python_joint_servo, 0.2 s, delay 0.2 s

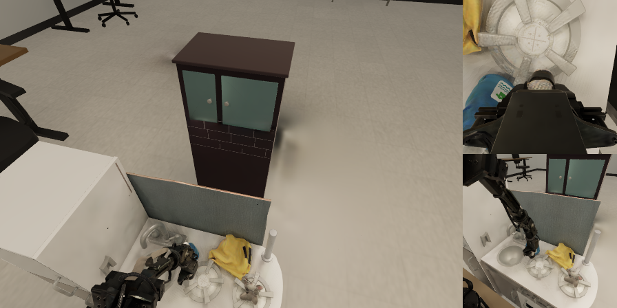R joints 12 31 25 4 34 98, 300 60 78, -2 0 -100, -100 -3 2, 23. Camera 126 -159 902, 63 25 -73, 36 -93 0
arm.servo_j([0.206, 0.544, 0.435, 0.064, 0.599, 1.706])
arm.gripper.move(0.023)

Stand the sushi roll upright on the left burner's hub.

arm.servo_j([0.085, 0.591, 0.415, 0.052, 0.559, 1.593])
arm.gripper.move(0.000)
